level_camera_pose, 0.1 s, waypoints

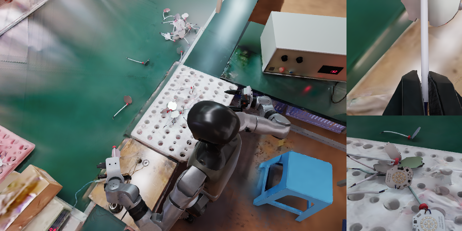R 247 804 572, -98 3 17, 17 0 99, 82. L -239 849 261, -25 69 68, 97 14 21, 3. Camera 983, 0 86 52, 100 0 0
R562701393402503517517500599082 L440712315475569568597514521003

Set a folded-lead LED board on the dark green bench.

R562701393402504517517501599082 L438713307472569567596516524000
